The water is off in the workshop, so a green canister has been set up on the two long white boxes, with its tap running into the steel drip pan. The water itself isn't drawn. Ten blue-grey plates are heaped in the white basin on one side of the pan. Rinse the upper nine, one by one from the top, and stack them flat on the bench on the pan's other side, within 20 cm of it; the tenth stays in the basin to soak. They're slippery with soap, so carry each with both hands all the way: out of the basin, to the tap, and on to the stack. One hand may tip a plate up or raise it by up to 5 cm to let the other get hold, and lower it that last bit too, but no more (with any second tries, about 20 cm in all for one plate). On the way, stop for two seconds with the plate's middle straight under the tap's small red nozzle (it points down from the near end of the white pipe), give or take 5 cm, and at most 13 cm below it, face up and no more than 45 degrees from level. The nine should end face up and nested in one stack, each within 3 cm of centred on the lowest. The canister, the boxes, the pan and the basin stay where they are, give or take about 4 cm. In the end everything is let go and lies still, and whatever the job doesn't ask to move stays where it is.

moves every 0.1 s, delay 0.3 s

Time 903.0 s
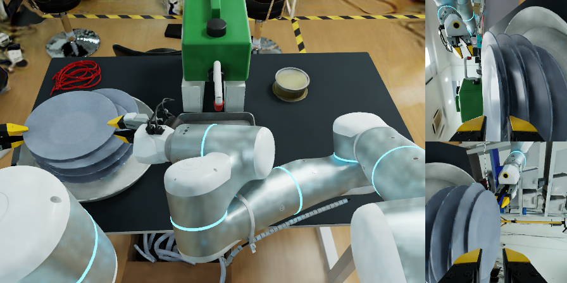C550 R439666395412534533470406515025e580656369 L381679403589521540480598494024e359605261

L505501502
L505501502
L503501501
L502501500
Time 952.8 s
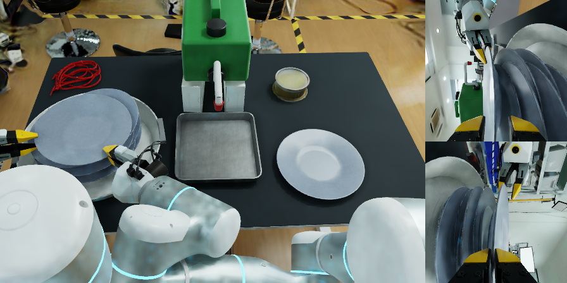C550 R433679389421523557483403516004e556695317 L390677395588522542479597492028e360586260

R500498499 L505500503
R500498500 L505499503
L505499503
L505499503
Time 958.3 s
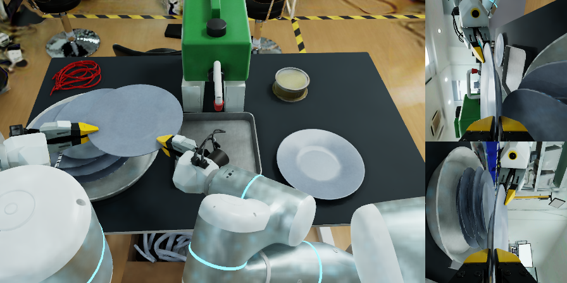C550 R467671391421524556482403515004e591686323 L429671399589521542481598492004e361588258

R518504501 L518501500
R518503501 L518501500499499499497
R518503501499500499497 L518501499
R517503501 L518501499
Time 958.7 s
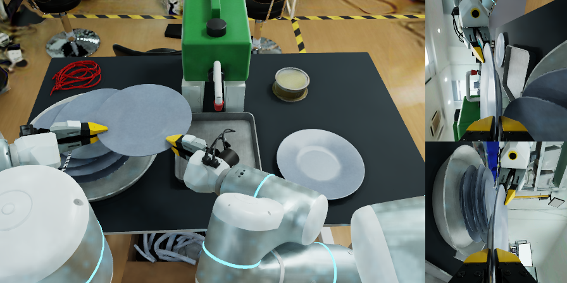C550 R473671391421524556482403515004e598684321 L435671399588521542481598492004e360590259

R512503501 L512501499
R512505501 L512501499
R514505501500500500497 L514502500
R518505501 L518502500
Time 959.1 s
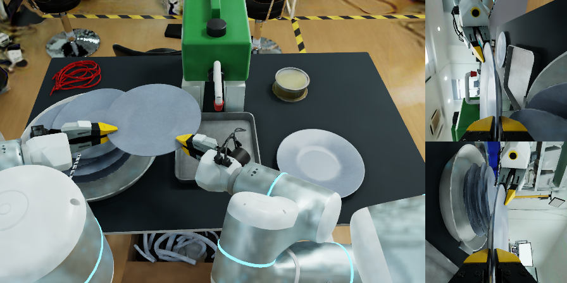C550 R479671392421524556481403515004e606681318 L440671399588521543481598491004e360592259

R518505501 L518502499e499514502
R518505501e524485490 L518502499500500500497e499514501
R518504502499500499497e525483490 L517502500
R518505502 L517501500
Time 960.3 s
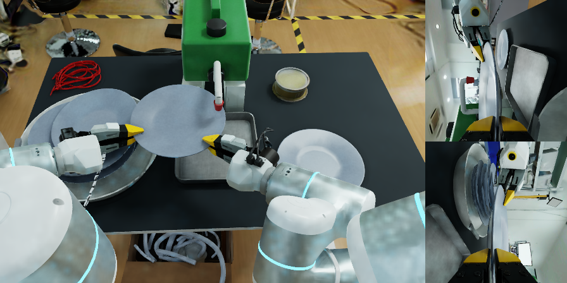C550 R495673393419523554482403515004e629666304 L456674400587521544481598491003e358604263

R519505502 L519501499
R519505502 L519502499
R519506502 L519502499
R519506502 L519502499
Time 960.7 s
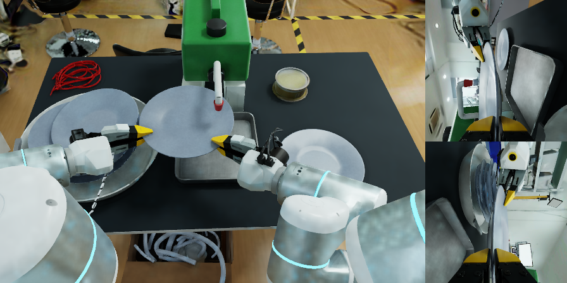C550 R501674393419524553481403515004e635660298 L462675401587521545481598490003e358609266

R519506502 L518501499
R518505502500500499497 L518501499
R517505502 L516501499500500500497
R516505502 L515501499e502516505
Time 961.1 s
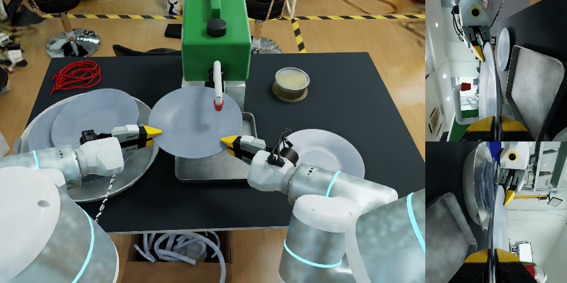C550 R507675394419524553481403515004e639655291 L468676401587521545481598490003e358614269

R514505502 L514501499
R513505501 L512502499
R512505501 L511502498
R511504501 L510501498
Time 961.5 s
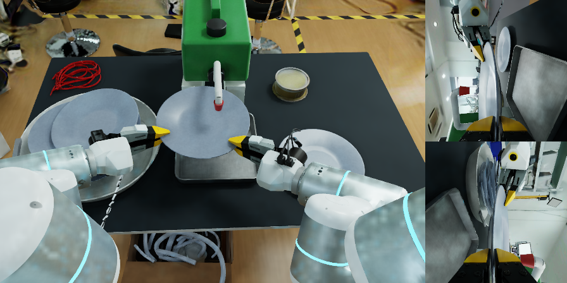C550 R511676394418524553481403514004e642650285 L472676401586522546481598490003e358619272

R509504502 L508501499
R508503502 L508500499
R509504502 L508501499
R509504501 L509501498
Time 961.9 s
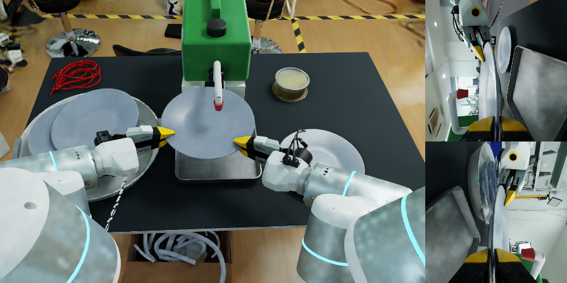C550 R514677394418524553481403514004e643647281 L475677401586521546481598490003e358622273

R509504501 L508501498
R508504501 L508501498
R508504501 L508500498e502510500
R508503501 L508500499e503510500
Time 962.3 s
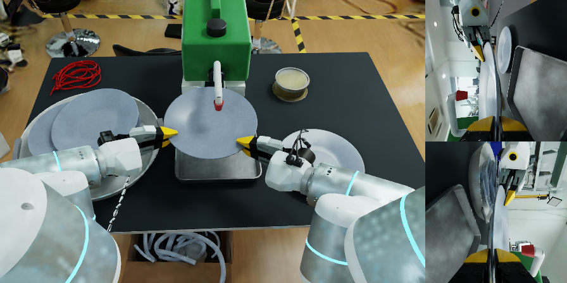C550 R516677395418524553481403514004e644646279 L477677401586521546481598490003e359624275

R508504501 L507502498
R507504501e500495488 L507502498
R507504501e500496487 L507501498
R508507501 L507501498
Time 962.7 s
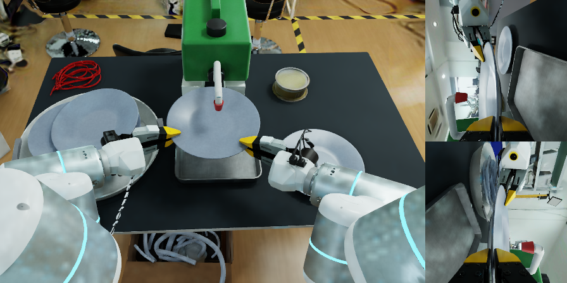C550 R518677395418524553481403514004e644644277 L479677402586522546481598490003e359626275

R508505501 L507501498
R508504501 L508500499
R507505501 L506500499
R505504501 L505500498
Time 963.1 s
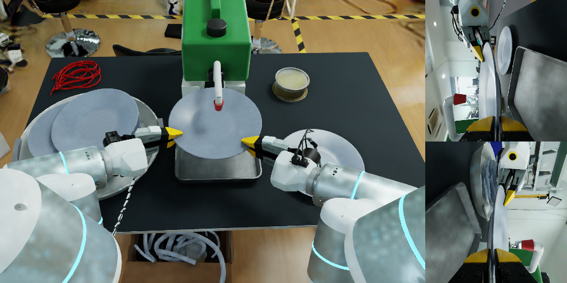C550 R519677395418524553481403514004e644643274 L480677402586522546481598490003e360628276

R504504501 L503500498
R504504501 L503500498
R504504501 L503500498
R504504501 L503500498
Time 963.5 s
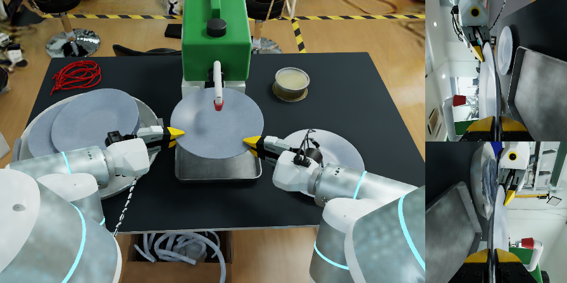C550 R520677395418524553481403514004e645642273 L481677402586521546481598490003e360628277

R503504501 L503500498
R503503501 L503500499
R502502501 L502500499
R502502501 L502499499
R502502501
R502502501
R502501500
R502501500
R501501501
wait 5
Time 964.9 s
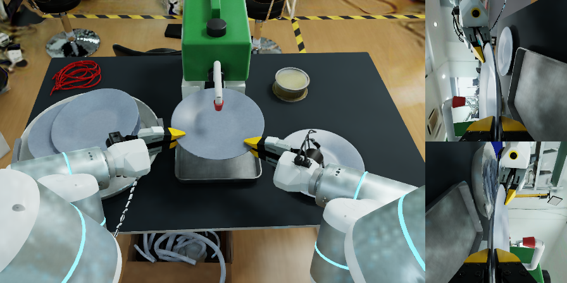C550 R521678395419524553481403515004e645642273 L482678401586521545481598490003e360629277

hold
hold
hold
hold
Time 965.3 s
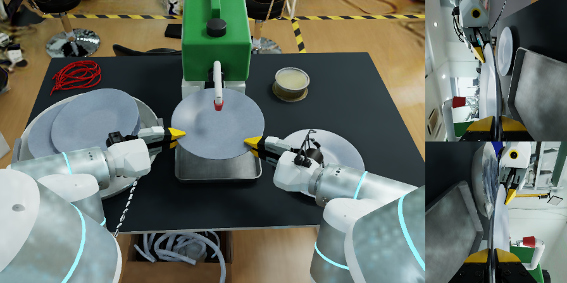C550 R521678395419524553481403515004e645642273 L482678401586521545481598490004e360629277

hold
hold
hold
hold
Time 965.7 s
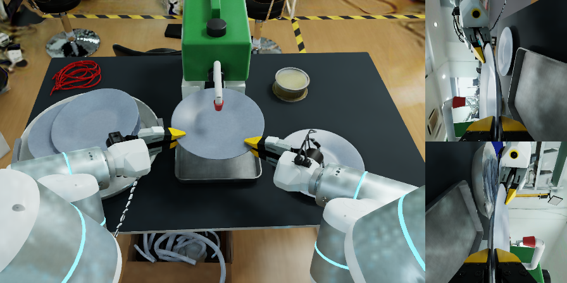C550 R521678395419524553481403515004e645642273 L482678401587521545481598490004e360629277

hold
hold
hold
hold
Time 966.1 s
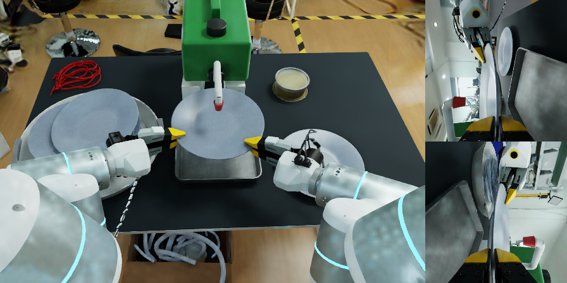C550 R521678395419524553481403515004e645642273 L482678401587521545481598490004e360629277

hold
hold
hold
hold
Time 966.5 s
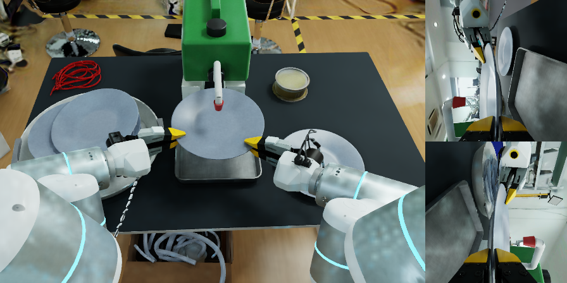C550 R521678395419524553481403515004e645642273 L482678401587521545481598490004e360629277

hold
R506502499 L506502499
R512504498 L511504499
R516504497 L515505498
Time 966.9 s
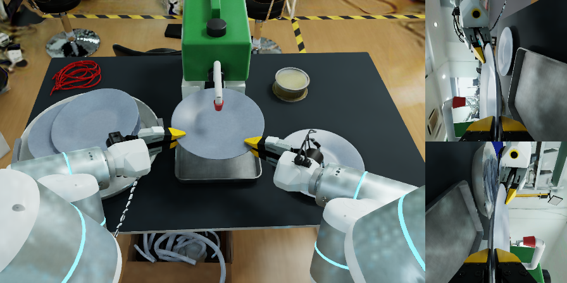C550 R521678395419524553481403515004e645642273 L482678401587521545481598490004e360629277

R516504497 L516504497
R516504497 L516505497500499500497e507519507
R516504498500499500498 L516505498e507520507
R515504497 L516505498
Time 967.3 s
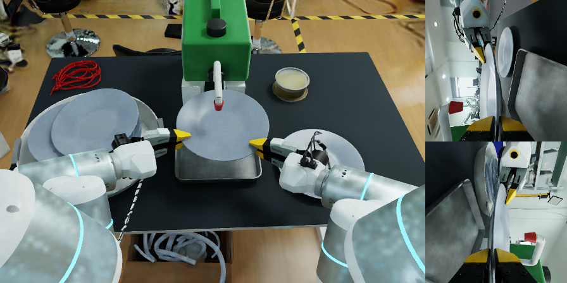C550 R525679395419524553481403515004e645639268 L486679401586521546481598490004e361633279

R515504497 L515506498
R509503498 L510504498
R510503498 L510504498
R512503498 L512504498
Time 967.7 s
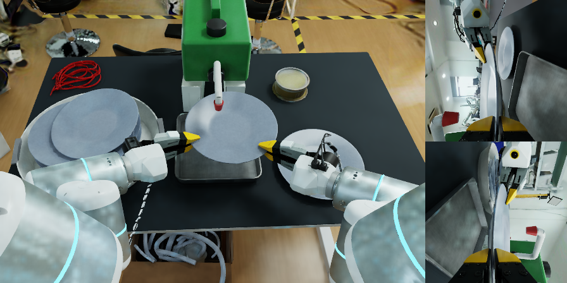C550 R531681394418524552481403514004e645634262 L492680400586521546482598490004e363640282

R515504497 L515505498
R515504497 L515506498
R515504497 L516506497500500501496
R516504498499499500498 L516505497
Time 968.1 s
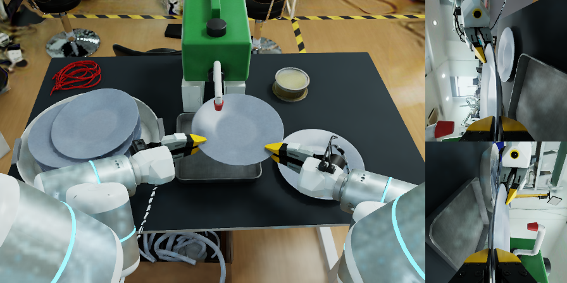C550 R535682394418524552481403514004e645631258 L496681399586521547482598490004e365644285

R516504498 L516505497
R515504498 L516505498500500501496
R510503498 L510505498
R511503498 L511504498
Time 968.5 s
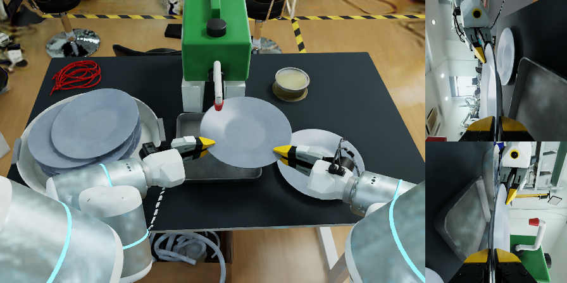C550 R541684393418524551481403515004e645626254 L502683398586522547481598489004e368650289

R512503498 L513504498500499501497
R515504497e503484497 L516505498
R516504497500499499498e504483498 L516506497
R514504497 L515506497
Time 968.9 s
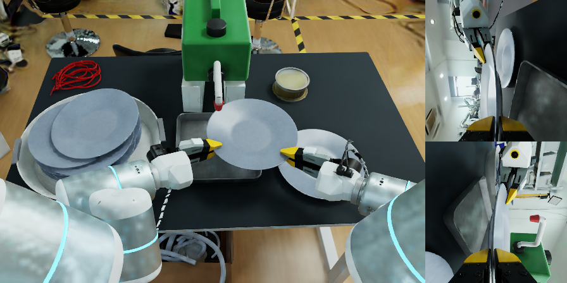C550 R545685393417524551481403515004e645623251 L506684398585522547480597489004e371654293

R514504498 L514506498499499501496
R515504497 L515506498
R515504497e503484500 L516505498
R510503498e504485503 L511504499500500501497
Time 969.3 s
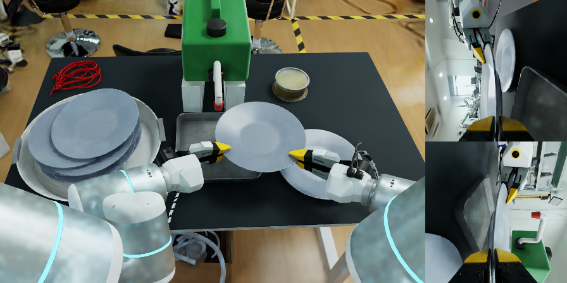C550 R551687392417525550480403515004e646618250 L512686397585523548480597488004e376661296

R509503498 L510504499
R511502498499499500498 L512504499
R514503497 L515505498499500501497
R514503497 L515505498e513510517
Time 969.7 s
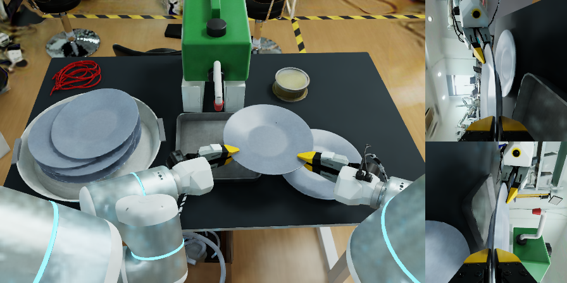C550 R556688392417525551480403515004e646614250 L517687396584524548480597487004e380665300

R514504497500499500498e503485503 L515505498500500502497
R515504497e504482505 L515506498
R514505497499499499498 L515507498499499501497
R514505497 L514507498
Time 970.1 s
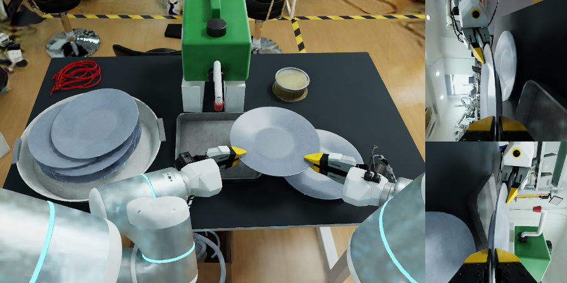C550 R562690391417525550480403515004e647610249 L522689395584525548479597486004e384669305

R509504497 L510505499
R509503497498499500498 L510504499499500501497e509504512
R511503497e503484506 L512504499
R514504497 L515504499499500501497
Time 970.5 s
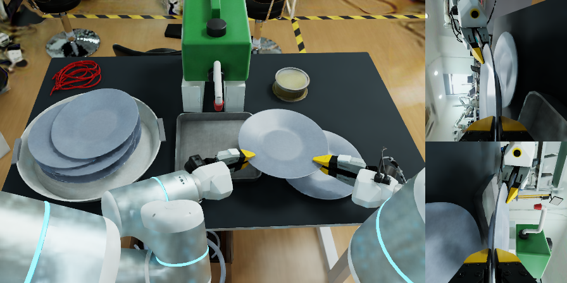C550 R567691391417526549479403516004e648604251 L528690394583526549479597485003e390674309

R513505496498499500498 L514506499
R514505496 L515505498499500501497
R514504496498500500498 L514506499
R514504496e503485507 L514505499498500501497
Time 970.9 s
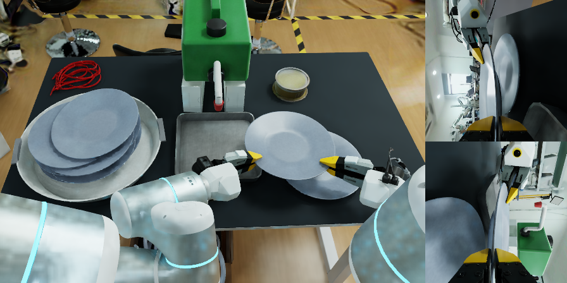C550 R572692390416526548479404517004e649600252 L533692393583527549478596484003e395676313

R514504496498500500498e503483509 L514505499
R513505496 L514505499
R513505497498499500498 L514506499499500501497
R513506496 L513506499
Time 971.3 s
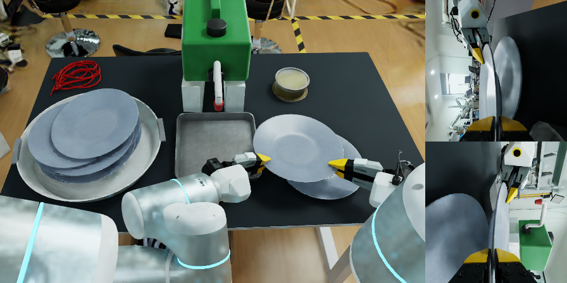C550 R578693389416527548480404519004e649596253 L538693392583528548478596481003e401679316

R512504497 L513504500
R511504497499500500498 L511505500499500501497
R509503497e502488507 L510504500
R508503497498500500498e502487508 L509503500
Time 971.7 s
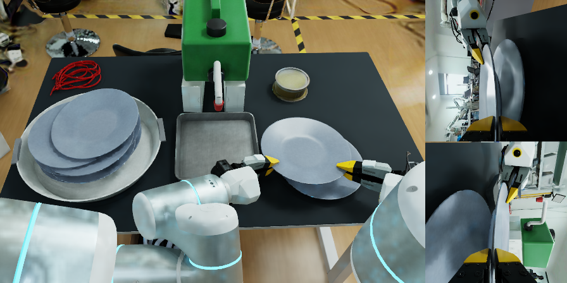C550 R584695389416528547480404521004e650593255 L544694392583529547478595480003e406682320

R507503497 L508504500
R506503497 L506504500499499501497
R505503496 L506504500
R505502497 L506503500
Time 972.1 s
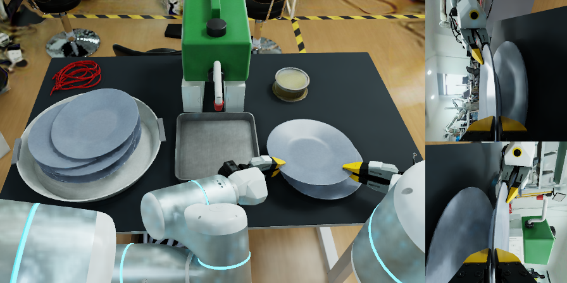C550 R588696388416529547480405522004e650590256 L548695391583530547477595479003e411684322

R504502497e501493505 L505503501
R502502497e501493506 L503503501
R501502497 L502503501
R501502497 L502503501
